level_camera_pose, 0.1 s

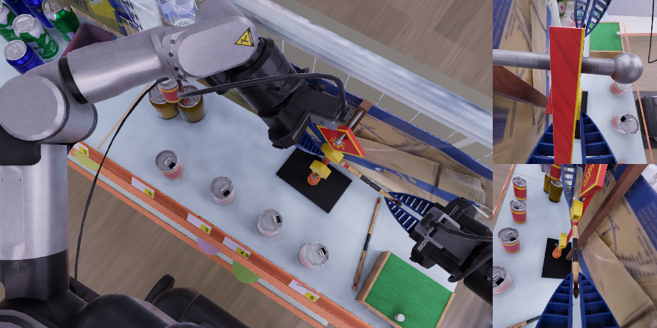R 262 622 123, -50 56 66, 58 -36 73, 7. L 136 615 222, 60 71 -36, -52 0 -86, 16. Camera 843, 0 96 29, 100 0 0
R565656281450556566558464573007 L534654305560571464448500414016

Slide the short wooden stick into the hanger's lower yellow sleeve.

R566655280451556567558464573000 L534654305560571464448500414008
